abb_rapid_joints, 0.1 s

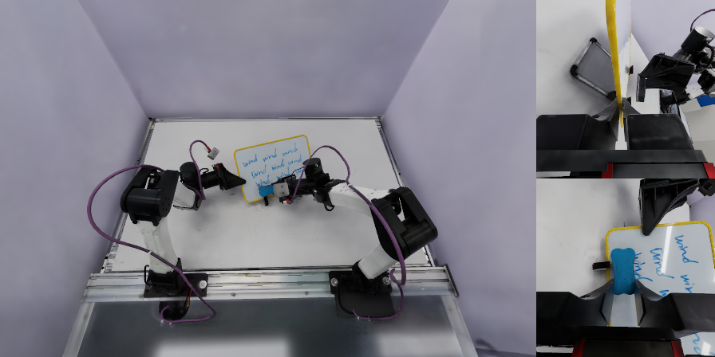R joints 27 95 46 9 -47 -71, 315 -28 86, 13 89 -44, 80 16 57, 33. L joints -7 117 39 72 61 -46, 357 96 83, 36 -93 -6, -57 -27 78, 6. Camera -109 9 853, 52 -1 -85, -2 -100 1
T_ROB_R: MoveAbsJ [26.6,94.7,46.1,9.0,-46.6,-70.7], vmax, fine, tool0;
T_ROB_R: g_MoveTo 32.9;
T_ROB_L: MoveAbsJ [-7.5,117.2,39.3,71.6,60.8,-45.6], vmax, fine, tool0;
T_ROB_L: g_MoveTo 6.1;

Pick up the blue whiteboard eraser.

T_ROB_R: MoveAbsJ [26.1,94.7,47.1,10.8,-49.0,-71.1], vmax, fine, tool0;
T_ROB_R: g_MoveTo 22.8;
T_ROB_L: g_MoveTo 0.0;
